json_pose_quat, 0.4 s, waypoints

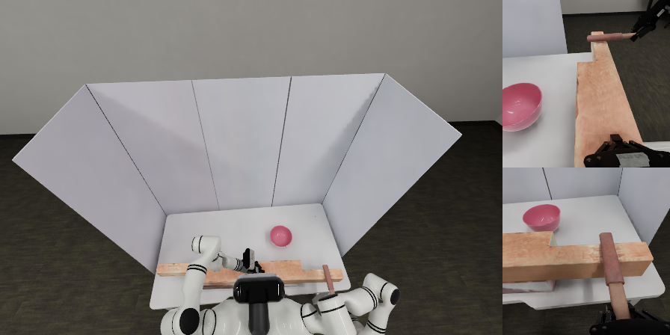R 103 -410 160, 60 -1 -80, -3 -100 -1, 24. L 253 -53 157, -2 -71 -70, -100 2 0, 0. Camera -77 34 1421, 66 -4 -75, -5 -100 1
{"right": {"position": [0.103, -0.410, 0.160], "rotation": [0.000, 0.949, -0.015, 0.314], "gripper": 0.024}, "left": {"position": [0.253, -0.053, 0.157], "rotation": [0.275, 0.645, -0.660, 0.269], "gripper": 0.000}}

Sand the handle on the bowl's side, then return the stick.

{"right": {"position": [0.103, -0.438, 0.160], "rotation": [0.004, 0.950, -0.014, 0.311], "gripper": 0.000}, "left": {"position": [0.253, -0.051, 0.155], "rotation": [0.272, 0.646, -0.662, 0.265]}}
